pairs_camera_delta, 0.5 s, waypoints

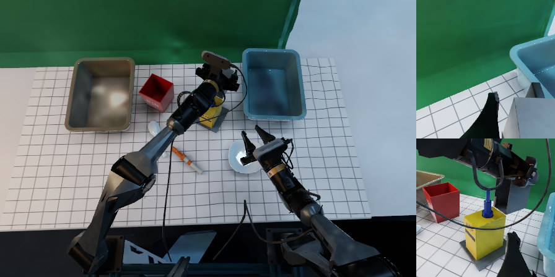R 130 -19 739, -44 -79 42, 89 -42 15, 39. L 56 -231 820, 39 -61 69, 90 42 -14, 67. Camera 878, 1 -33 -94

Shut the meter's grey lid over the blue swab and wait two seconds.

R: position x=+0 y=+0 z=-3 rotation rx=+0.2 ry=-0.3 rz=+0.3 grip=+1 | L: position x=+0 y=+1 z=+3 rotation rx=-0.1 ry=-0.7 rz=+0.2 grip=+1
